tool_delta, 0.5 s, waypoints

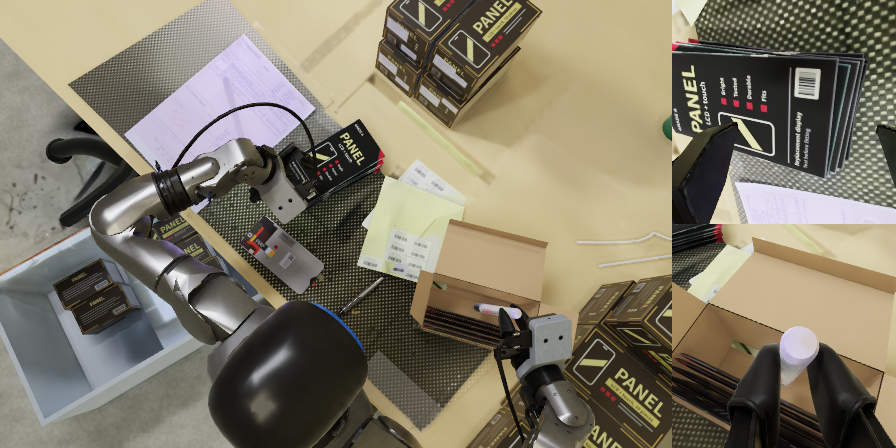R 255 758 21, -19 55 81, 98 7 18, 14. L -70 842 245, 42 90 8, -77 40 -50, 77. Camera 916, 0 98 20, 100 0 0

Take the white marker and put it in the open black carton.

R486502511498499497486 L500500500501500500501
